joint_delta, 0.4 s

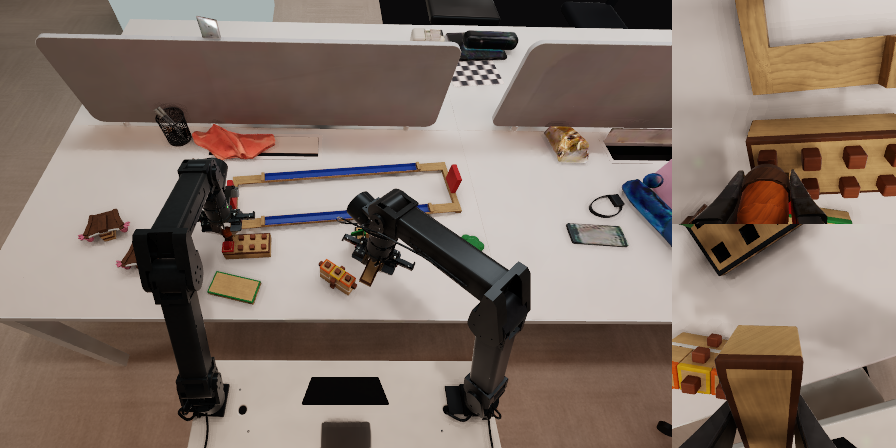R joints 40 110 99 -77 0 66, 284 -67 121, 2 3 -100, -44 -89 -3, 31. L joints 4 120 103 -71 0 -1, 405 320 66, -1 0 -100, 6 -100 0, 29. Camera -93 41 915, 53 -2 -85, 0 -100 2

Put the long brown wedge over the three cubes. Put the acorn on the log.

R520543585457503325469 L500496497503496503471
